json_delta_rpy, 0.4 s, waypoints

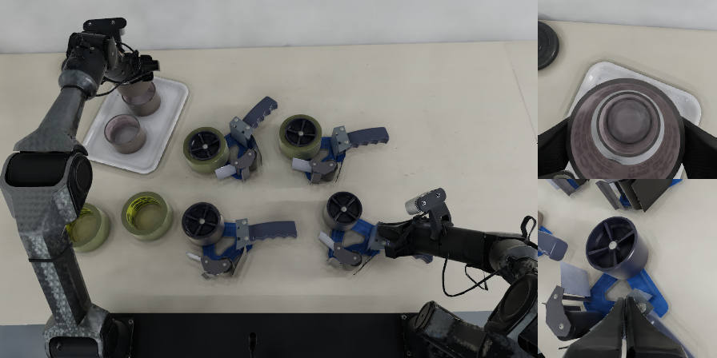R 194 -243 82, 36 59 -73, 44 -79 -42, 2. L 561 307 123, 47 9 -88, 9 -99 -5, 83. Camera -4 -14 850, 38 1 -93, -2 -100 -1

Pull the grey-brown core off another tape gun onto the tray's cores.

{"right": {"position": {"x": -5.5, "y": -1.4, "z": -8.8}, "rotation": {"roll": -1.0, "pitch": 1.8, "yaw": -0.9}}, "left": {"position": {"x": 1.6, "y": -0.1, "z": -24.1}, "rotation": {"roll": -0.5, "pitch": 1.1, "yaw": 0.5}, "grip": 0.72}}
